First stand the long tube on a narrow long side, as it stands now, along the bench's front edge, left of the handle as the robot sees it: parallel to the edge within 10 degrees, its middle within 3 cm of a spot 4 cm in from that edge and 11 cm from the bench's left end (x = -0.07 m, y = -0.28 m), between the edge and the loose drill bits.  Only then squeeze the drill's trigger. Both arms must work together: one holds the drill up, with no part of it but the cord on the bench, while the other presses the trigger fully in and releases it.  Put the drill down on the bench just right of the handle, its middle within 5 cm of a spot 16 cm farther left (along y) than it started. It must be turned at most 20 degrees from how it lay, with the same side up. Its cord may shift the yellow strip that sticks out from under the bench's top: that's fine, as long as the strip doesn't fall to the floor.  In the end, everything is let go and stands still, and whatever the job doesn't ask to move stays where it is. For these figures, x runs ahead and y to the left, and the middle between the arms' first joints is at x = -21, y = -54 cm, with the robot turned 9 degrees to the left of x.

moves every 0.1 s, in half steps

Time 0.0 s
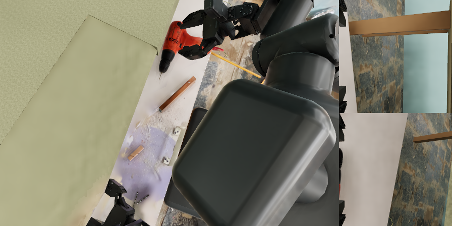C579 R501668349419559509509497600082e622627297 L430667223415528544546499589082e562642160

L507506509500506500472
L515510519497514500472
L525522531496524498475e469482438
L532526541496530498487e459480428
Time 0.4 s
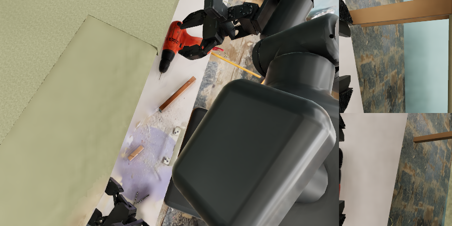C579 R501668349419559509509497600082e622627297 L432668227419528552554500584057e560641155

L538532549494534499500
L541532552494536499500
L540532550494536499500
L537530550496536501500
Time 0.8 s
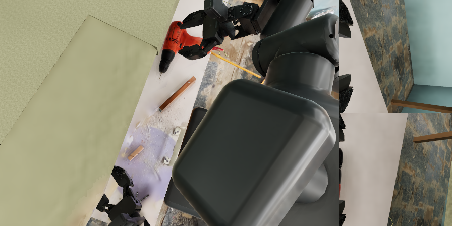C579 R501668349419559509509497600082e622627297 L441675239437531571576502566055e551639145

L537530550496536501500
L537528550494536499500
L537524550494536499500
L535524551494536499500
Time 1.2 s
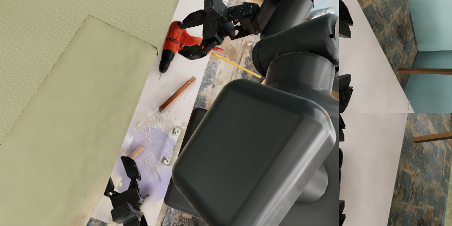C579 R501668349419559509509497600082e622627297 L449681249458534584590504544055e541641141

L537526550496536501500
L537524550496536501500
L538522552494536499500
L535518551496536501500
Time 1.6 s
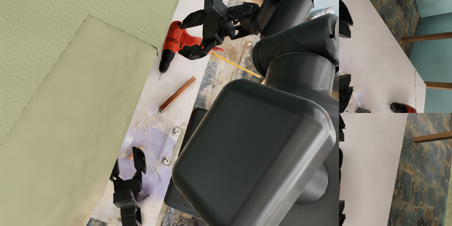C579 R501668349419559509509497600082e622627297 L458685259481537591598504519055e529644141

L535518551496536501500
L535518551496536501500
L535516551496536501500
L535518551496536501500
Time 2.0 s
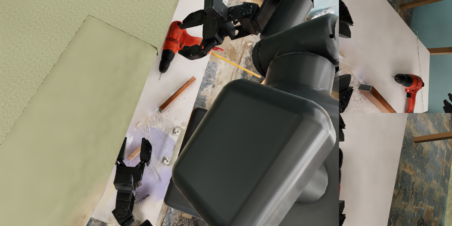C579 R501668349419559509509497600082e622627297 L465688268502539592600504496055e518647145

L535516551496536501500
L535512551494534499500
L534510552496534501500
L534510552496536501500
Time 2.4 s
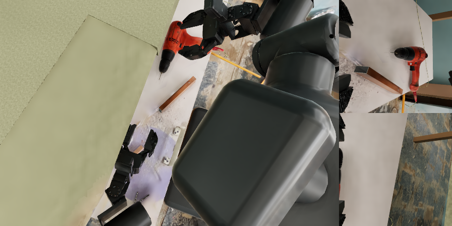C579 R501668349419559509509497600082e622627297 L474692279528543586594503467055e505652155

L535510551496536501500
L535508554496536501500
L535508551497536500500
L529504546498530501500
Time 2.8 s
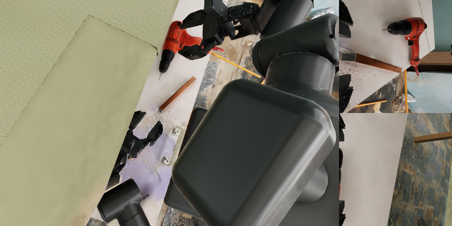C579 R501668349419559509509497600082e622627297 L481694289549545575583501445055e495655168

L519504534497522502500
L518504526498518501500
L516504523497516500500
L515506519497514500500
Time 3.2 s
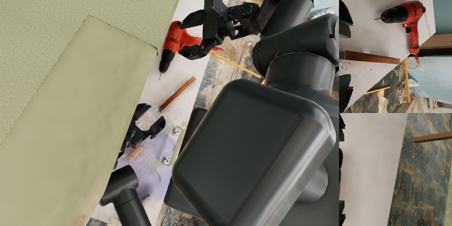C579 R501668349419559509509497600082e622627297 L485694294558546567575500434055e490656176

L511504517498512501500
L508504514498510501500
L508502514500508500500
L507502512500508500500
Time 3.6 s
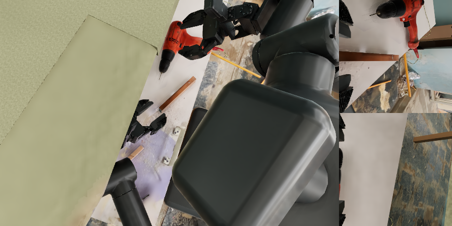C579 R501668349419559509509497600082e622627297 L487695296562546563571500430055e488655181

L509504511498510501500
L507502509498508501500
L504500505
hold
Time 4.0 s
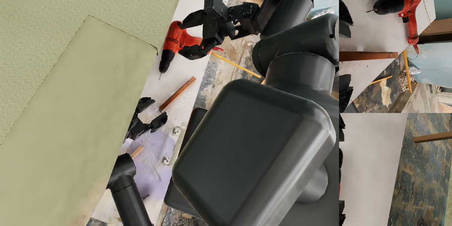C579 R501668349419559509509497600082e622627297 L488695298565547560568500427055e486655184

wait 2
L513506513
L524510524
L542516538502498499500
L551524542499496498500
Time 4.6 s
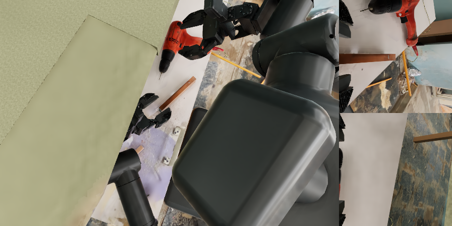C579 R501668349419559509509497600082e622627297 L493698303564547561569501427055e488656187

L539518528
L530520522e499500511
L523528523e494498512
L521520514
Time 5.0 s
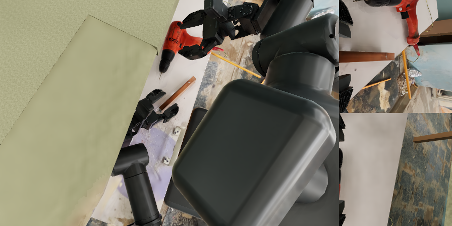C579 R501668349419559509509497600082e622627297 L499702308564547561569499428055e489657190

L515516513
L511520514
L514522512
L512516509e491496505
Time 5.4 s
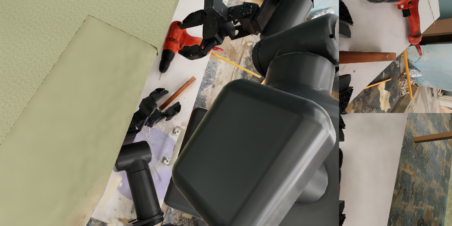C579 R501668349419559509509497600082e622627297 L502706311564547561569500428055e490657193

L511514507e488494501
L507514505
L507514505
L506510508
